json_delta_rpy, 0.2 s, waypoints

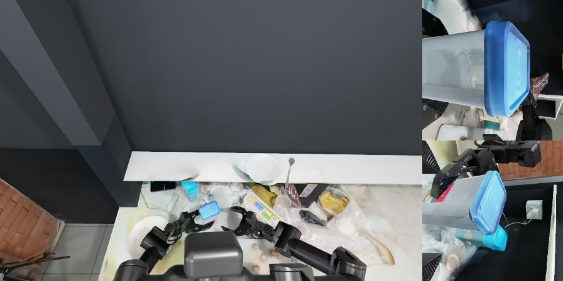R 370 -85 173, 44 81 -39, 88 -47 3, 103. L 393 -16 114, 42 -86 -30, -90 -43 -2, 66. Camera -53 10 1303, 65 -2 -76, 0 -100 3

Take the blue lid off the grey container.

{"right": {"position": {"x": 3.4, "y": -3.4, "z": 50.3}, "rotation": {"roll": -5.3, "pitch": 1.4, "yaw": 15.5}}, "left": {"position": {"x": -26.4, "y": 5.4, "z": -5.2}, "rotation": {"roll": 0.0, "pitch": 0.4, "yaw": -10.4}, "grip": 0.24}}
